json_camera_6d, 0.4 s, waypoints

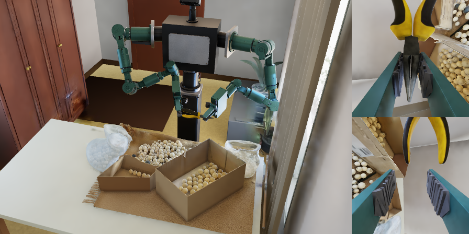R 16 -29 1848, 7 78 -63, -10 -62 -78, 40. L 156 1 1781, -63 64 -43, 7 61 79, 19. Camera 1335, 0 -83 -56
{"right": {"position": [0.016, -0.029, 1.848], "rotation": [0.992, -0.118, -0.032, -0.099, -0.620, -0.778], "gripper": 0.040}, "left": {"position": [0.156, 0.001, 1.781], "rotation": [-0.772, -0.468, 0.430, 0.073, 0.607, 0.791], "gripper": 0.019}}

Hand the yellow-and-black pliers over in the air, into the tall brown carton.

{"right": {"position": [-0.054, -0.059, 1.806], "rotation": [0.993, -0.113, -0.033, -0.097, -0.621, -0.778], "gripper": 0.040}, "left": {"position": [0.156, 0.001, 1.781], "rotation": [-0.772, -0.468, 0.431, 0.072, 0.608, 0.791], "gripper": 0.000}}
